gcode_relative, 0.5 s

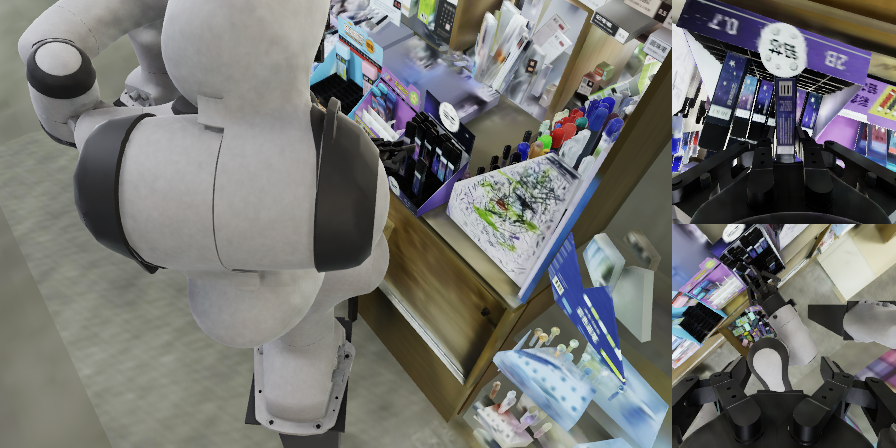R 184 -102 429, -1 -3 -100, -54 -84 3, 85. L 374 -106 101, 96 5 -26, -13 95 -28, 22. Camera -125 -739 925, 27 52 -81, 88 -47 0

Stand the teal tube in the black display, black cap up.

T2 G91 G1 X0.1 Y0.5 Z0.0 A1.3 B-0.1 C-0.3 S0.4
